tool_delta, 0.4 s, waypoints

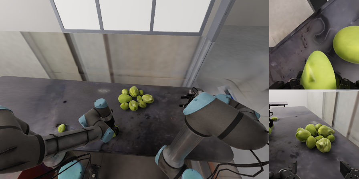R 374 757 611, -81 47 34, 38 -1 92, 87. L -152 899 418, 18 97 -16, -74 24 63, 65. Camera 949, 1 71 70, 100 -1 0

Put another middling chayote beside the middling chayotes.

R500500500500501501500 L500504516500500500459
